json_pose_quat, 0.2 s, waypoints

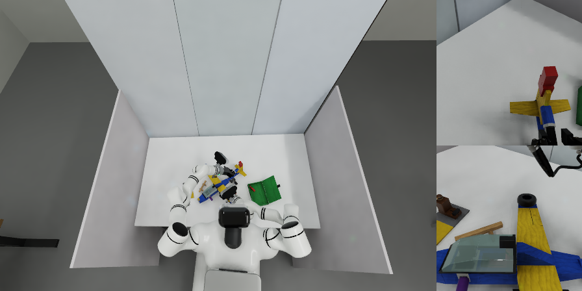R 326 29 63, 52 36 -77, 58 -81 1, 50. L 443 -24 104, 23 -57 -79, -80 -57 19, 24. Camera -90 41 1522, 46 2 -89, 0 -100 -2
{"right": {"position": [0.326, 0.029, 0.063], "rotation": [0.099, -0.895, -0.291, -0.324], "gripper": 0.050}, "left": {"position": [0.443, -0.024, 0.104], "rotation": [0.222, 0.854, -0.405, 0.240], "gripper": 0.024}}

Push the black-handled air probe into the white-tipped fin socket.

{"right": {"gripper": 0.008}, "left": {"position": [0.442, -0.023, 0.103], "rotation": [0.221, 0.854, -0.406, 0.238]}}
